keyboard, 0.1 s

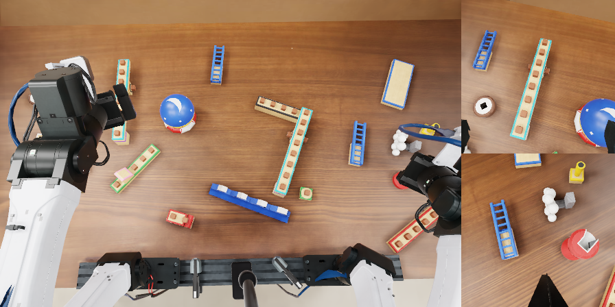R 392 570 156, 28 80 53, 88 -1 -47, 0. L -266 525 282, -21 66 73, 96 -2 29, 92. Camera 780, 0 95 30, 100 0 0

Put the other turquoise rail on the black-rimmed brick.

R> r1 L> a2 f7 w12 k2 e1
